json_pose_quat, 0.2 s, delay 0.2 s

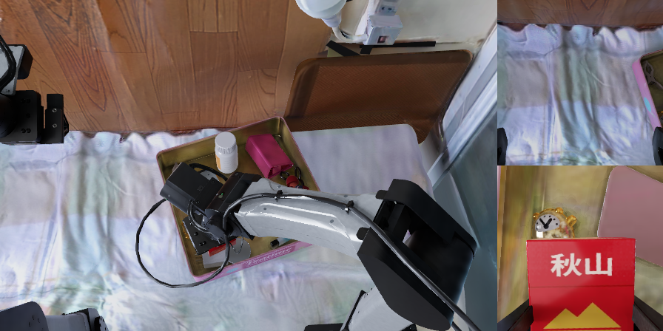R 206 25 83, 31 16 -94, 42 -91 -2, 55. L 275 278 325, 48 2 -88, 1 -100 -2, 98. Camera -116 -23 823, 53 -3 -85, -5 -100 0
{"right": {"position": [0.206, 0.025, 0.083], "rotation": [0.047, -0.962, -0.209, -0.170], "gripper": 0.055}, "left": {"position": [0.275, 0.278, 0.325], "rotation": [0.013, -0.969, 0.000, -0.245], "gripper": 0.098}}

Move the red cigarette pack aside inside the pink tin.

{"right": {"position": [0.185, 0.018, 0.060], "rotation": [0.023, -0.974, -0.157, -0.164], "gripper": 0.054}}
